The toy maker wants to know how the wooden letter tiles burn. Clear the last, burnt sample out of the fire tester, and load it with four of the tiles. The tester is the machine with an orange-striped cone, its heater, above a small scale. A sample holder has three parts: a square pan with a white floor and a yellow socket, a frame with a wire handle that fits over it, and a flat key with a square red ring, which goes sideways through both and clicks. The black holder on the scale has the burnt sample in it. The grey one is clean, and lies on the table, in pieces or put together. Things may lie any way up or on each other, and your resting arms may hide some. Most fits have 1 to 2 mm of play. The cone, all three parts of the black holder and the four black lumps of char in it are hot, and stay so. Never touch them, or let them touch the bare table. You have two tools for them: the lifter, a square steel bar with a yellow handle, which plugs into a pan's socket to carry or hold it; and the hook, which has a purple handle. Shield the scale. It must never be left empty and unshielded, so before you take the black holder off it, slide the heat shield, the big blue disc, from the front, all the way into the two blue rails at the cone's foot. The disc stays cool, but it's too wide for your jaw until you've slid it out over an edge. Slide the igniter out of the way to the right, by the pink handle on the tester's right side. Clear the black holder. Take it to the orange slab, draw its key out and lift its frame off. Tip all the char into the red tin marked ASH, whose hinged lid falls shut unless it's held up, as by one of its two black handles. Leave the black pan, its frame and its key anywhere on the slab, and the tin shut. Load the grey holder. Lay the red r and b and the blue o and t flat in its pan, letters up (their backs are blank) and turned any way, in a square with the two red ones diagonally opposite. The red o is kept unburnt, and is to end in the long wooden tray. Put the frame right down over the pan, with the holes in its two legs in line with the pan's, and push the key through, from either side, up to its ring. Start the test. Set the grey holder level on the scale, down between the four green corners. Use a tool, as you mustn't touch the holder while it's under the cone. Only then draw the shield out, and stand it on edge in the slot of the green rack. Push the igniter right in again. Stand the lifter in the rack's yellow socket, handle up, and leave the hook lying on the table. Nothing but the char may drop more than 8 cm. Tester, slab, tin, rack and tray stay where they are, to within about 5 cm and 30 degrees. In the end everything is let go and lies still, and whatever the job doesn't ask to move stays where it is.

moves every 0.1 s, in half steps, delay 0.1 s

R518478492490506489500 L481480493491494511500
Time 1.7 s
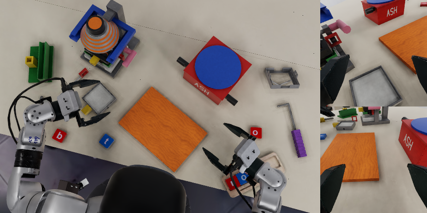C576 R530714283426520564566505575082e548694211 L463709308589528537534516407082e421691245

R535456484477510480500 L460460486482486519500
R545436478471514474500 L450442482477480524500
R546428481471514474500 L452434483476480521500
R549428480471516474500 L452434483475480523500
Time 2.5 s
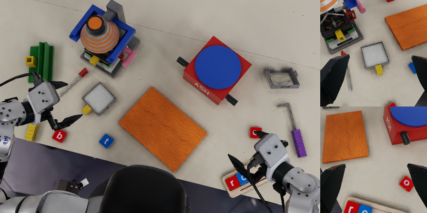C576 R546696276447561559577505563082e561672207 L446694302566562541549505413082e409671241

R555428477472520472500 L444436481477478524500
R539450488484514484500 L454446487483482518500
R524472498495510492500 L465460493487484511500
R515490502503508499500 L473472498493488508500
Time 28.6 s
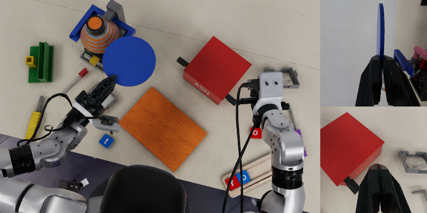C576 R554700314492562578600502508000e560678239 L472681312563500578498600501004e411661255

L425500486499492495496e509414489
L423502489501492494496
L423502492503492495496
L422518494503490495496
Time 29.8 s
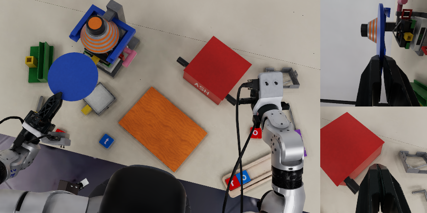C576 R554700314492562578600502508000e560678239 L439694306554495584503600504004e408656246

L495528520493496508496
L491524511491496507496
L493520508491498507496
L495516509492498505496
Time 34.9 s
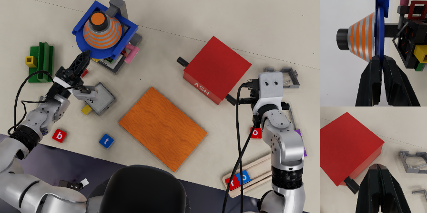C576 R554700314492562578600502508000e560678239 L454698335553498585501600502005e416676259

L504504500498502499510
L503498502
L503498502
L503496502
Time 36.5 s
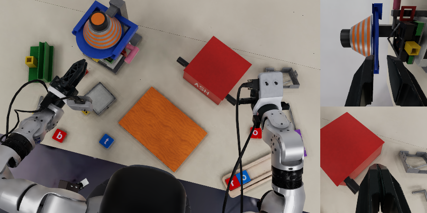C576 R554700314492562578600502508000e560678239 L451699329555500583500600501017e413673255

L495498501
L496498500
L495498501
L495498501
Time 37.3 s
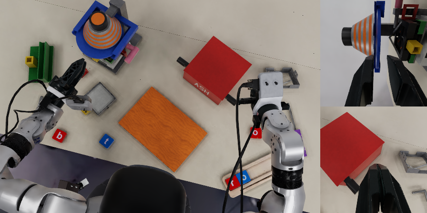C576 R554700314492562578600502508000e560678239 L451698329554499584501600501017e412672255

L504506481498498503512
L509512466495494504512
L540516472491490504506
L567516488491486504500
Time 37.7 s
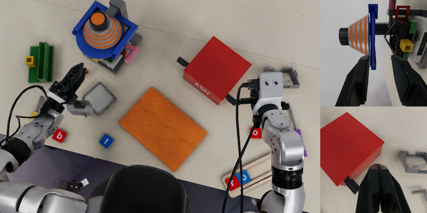C576 R554700314492562578600502508000e560678239 L451700325552502585499600498028e412673253

L574520497489486507500
L570522495488488509500
L563520495489488510500
L557518494492490509500
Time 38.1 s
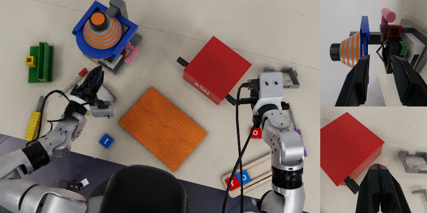C576 R554700314492562578600502508000e560678239 L463703325544510589498599490028e415679255

L548516493495492509500
L534510494496496507500
L527506502
L524502507
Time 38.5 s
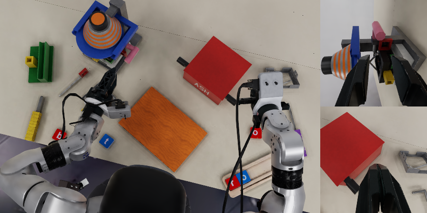C576 R554700314492562578600502508000e560678239 L469707325538516591495599484028e421685258

L524502510502502501500
L520502509
L520500509
L520500509501502503500
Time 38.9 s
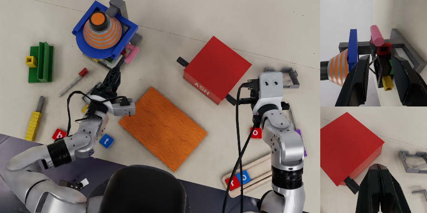C576 R554700314492562578600502508000e560678239 L472708327537517591495599484028e423686260

L523500509
L519498507
L515498502
L513496498
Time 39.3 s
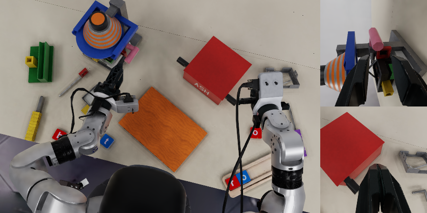C576 R554700314492562578600502508000e560678239 L473709329536518591494598483028e425687261

L514494496
L513492498
L513492498
L511494497
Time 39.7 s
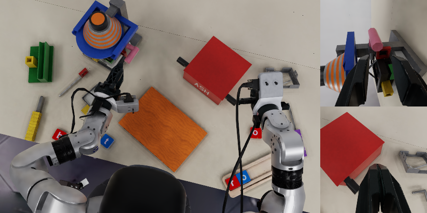C576 R554700314492562578600502508000e560678239 L474709329536518591494598483028e425687262

L508496498
L505496499
hold
hold
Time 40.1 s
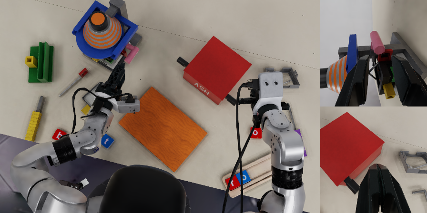C576 R554700314492562578600502508000e560678239 L475708329538517591494599484028e425687262

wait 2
L504502509
L508502518
L508506526
L506510525
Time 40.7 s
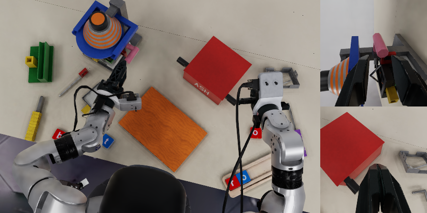C576 R554700314492562578600502508000e560678239 L476707331538516591494599486028e427687263

L506514525
L506514525
L503512515
L498508508
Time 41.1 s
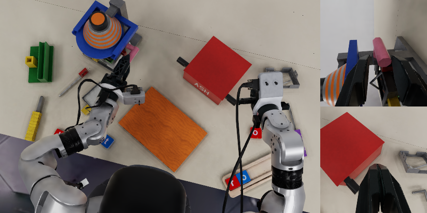C576 R554700314492562578600502508000e560678239 L478708335538516591493599485028e429688265

L496506502
L499504502
L497502501500498500478
L497502501500498500478
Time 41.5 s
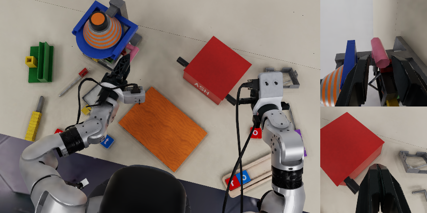C576 R554700314492562578600502508000e560678239 L478709335538517591493599485023e430688266

L499500502501498498489
L499500502499498497489
L499500502498500499489
L511500493
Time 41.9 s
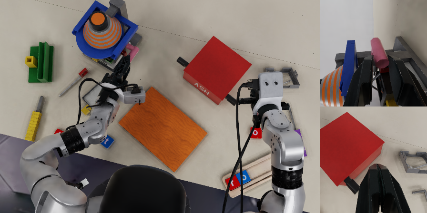C576 R554700314492562578600502508000e560678239 L478709335538516591493599485018e430688266

L524500486
L533498480
L533500480
L527500481
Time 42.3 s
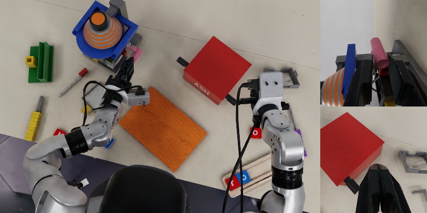C576 R554700314492562578600502508000e560678239 L481709334537517592494599484018e432689266

L523500485
L520500486
L520500486
L519500488
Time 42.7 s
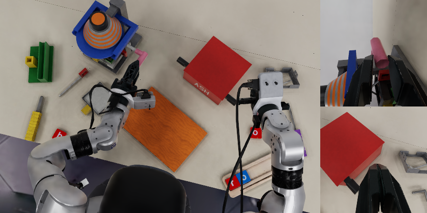C576 R554700314492562578600502508000e560678239 L484709331537517592494599484018e434690266

L519500488
L517500487
L513500489
L509500493
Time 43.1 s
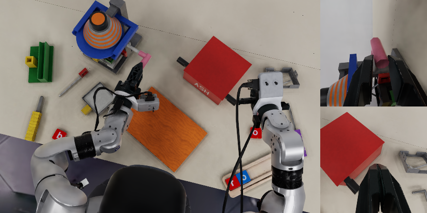C576 R554700314492562578600502508000e560678239 L486709330537517592494599484018e435691266

L508500495502502501514
L508500495502502501511
L505498496502502501507
L502498497
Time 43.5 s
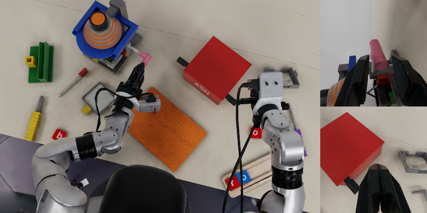C576 R554700314492562578600502508000e560678239 L487709329537517591494598484029e436691266

hold
hold
hold
hold
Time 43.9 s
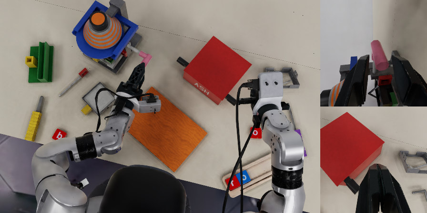C576 R554700314492562578600502508000e560678239 L488709329538517591494599485029e436691266

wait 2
L493496484
L485494466
L482490452
L482486448
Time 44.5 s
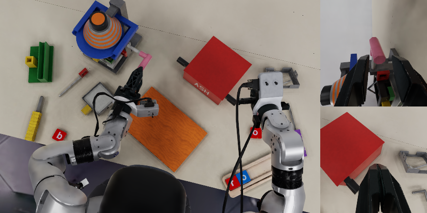C576 R554700314492562578600502508000e560678239 L486709325538517591493598484029e433691264

L474486450492496493509
L465490449485494486509
L461496463475490479505
L463498476470490473500
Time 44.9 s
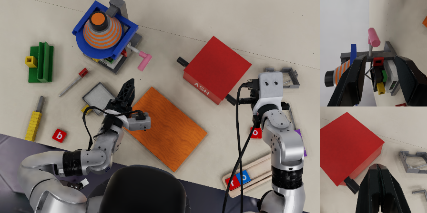C576 R554700314492562578600502508000e560678239 L480708316536521591498598478037e428691259

L463504483465488473500
L465506481463490472500
L466506482464490470500
L466508482464490470500
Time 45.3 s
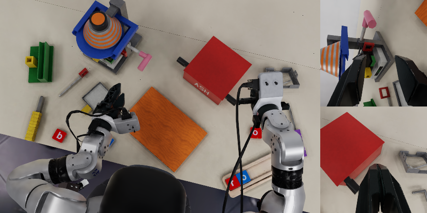C576 R554700314492562578600502508000e560678239 L473708313533534588515590460037e422689253

L466506482466490471500
L466504482465490473500
L466502482465490473500
L467502481465490473500e492500463
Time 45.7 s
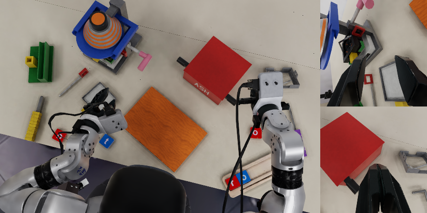C576 R554700314492562578600502508000e560678239 L466710310533546582532577444037e419688246

L465504481466488471500e496502463
L465504481466488471500
L465504481465490473500
L467504481463490472500
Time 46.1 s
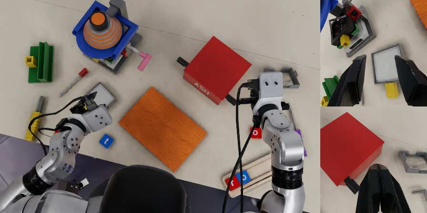C576 R554700314492562578600502508000e560678239 L459710307535556575548558434037e418688241

L465506481463490472500
L461510479462488470500
L459510478462486470500
L462508478462486470500
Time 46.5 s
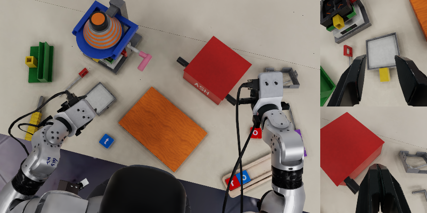C576 R554700314492562578600502508000e560678239 L453710304540565565559536428037e417687238

L462510478462486470500
L462510478463488472500
L472508484474492480500
L487516490484496488500
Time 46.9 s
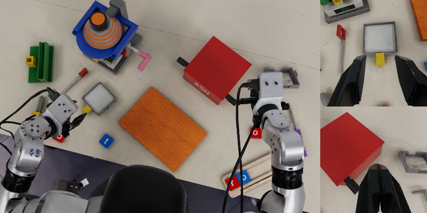C576 R554700314492562578600502508000e560678239 L446712302546570555569511428037e416686237

L499522495491498492500
L502526497492498493500
L501524498493498496500
L501520498495500497500
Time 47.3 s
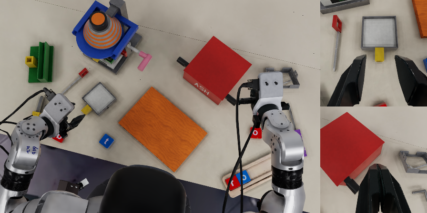C576 R554700314492562578600502508000e560678239 L446715301548571552570504429037e416686237

L501520498495500497500
L500520500
L498518499495498497500
L498512499
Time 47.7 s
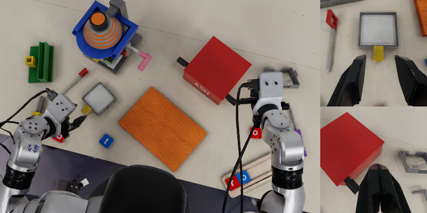C576 R554700314492562578600502508000e560678239 L446718301549571550570502429037e417687237

L498506499
hold
hold
hold
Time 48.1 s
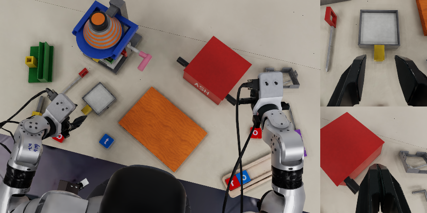C576 R554700314492562578600502508000e560678239 L446719301549571550570501429037e417687237

hold
L504512500
L507522504
L508528507
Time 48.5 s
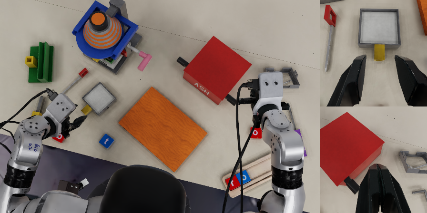C576 R554700314492562578600502508000e560678239 L446720301550571550571500429037e417688237

L506528510
L507530511
L507530511
L506520506
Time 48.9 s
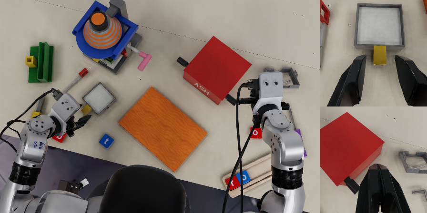C576 R554700314492562578600502508000e560678239 L448725303550571549571499429037e419689238

L501510503
hold
L499500502502500501469
L501498503502500501469
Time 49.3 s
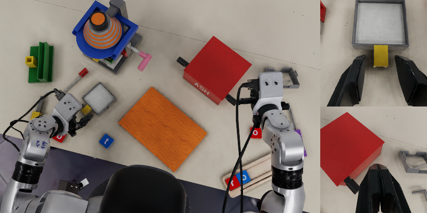C576 R554700314492562578600502508000e560678239 L448727303550571549571500429031e419690239

L502498501502500501482
L500500500502500501491
L500500500500500500491
L500500500500500500491
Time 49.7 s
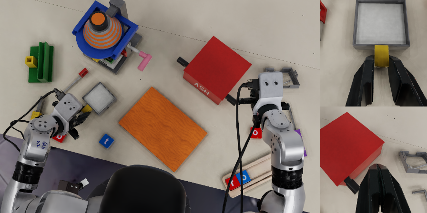C576 R554700314492562578600502508000e560678239 L448727303549571550571500429016e419690239

L500480500
L500460500
L502464501
L504480500
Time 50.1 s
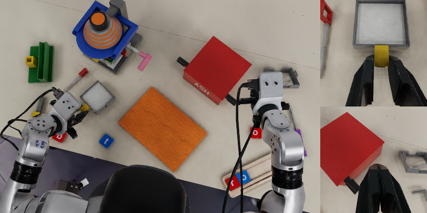C576 R554700314492562578600502508000e560678239 L447723304548572550571502430016e419689239

L503492499
L503494499
L503496499
hold
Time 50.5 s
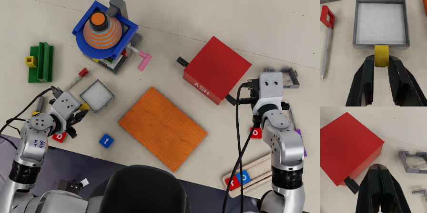C576 R554700314492562578600502508000e560678239 L447722304548572550571502430016e418689239

hold
hold
R499502490498490499540 L528496491
R499504478496480495540 L557494485500498500490
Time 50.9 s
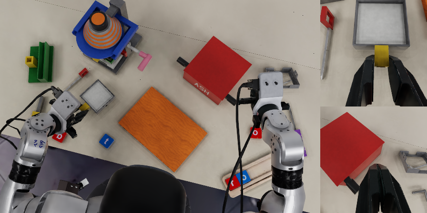C576 R554700314491562578600502509005e561678239 L448721303549571550571501430016e419690240

R500508472496474491540 L578494478500496500490
R497508473496470491522 L581496473
R497508473498470492509 L579498472499496502490
R500506472498470492500 L578498474498494503490
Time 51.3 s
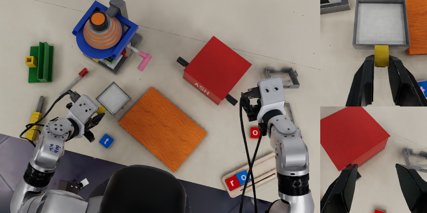C576 R554701309482564575597499524051e563674234 L461720301549570552572501431016e424694241

R498506471495470492500 L577498471498494503490
R498504471496470491500 L575500472497494505490
R500508472496472491500 L572500473499496506490
R501510470496472491500 L579500472498496503490
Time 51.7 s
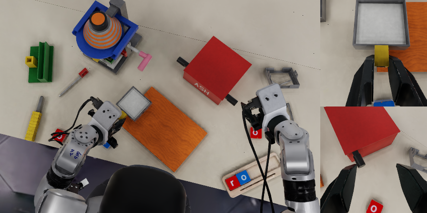C576 R553702304471567569591496542052e565670230 L474718297546570555576501435016e434700245

R501508470496470491500 L590500465e538506538
R506508471496474491500 L591500460489502498490e550508529
R506510466496470491500 L561518467490502497490
R504510461495464488500 L531534479494504499490
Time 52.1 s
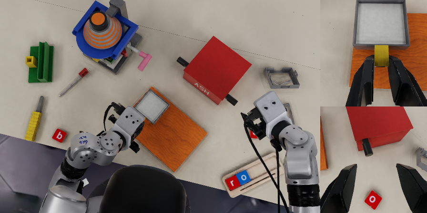C576 R552703299462569561582494557052e565667227 L487718294543571556577502437016e440701250

R506512457494458487500 L512534491
R506512455494458487500 L514522496
R509514454494458487500 L512512495e480490507
R508514451494458487500 L508506495e481490509
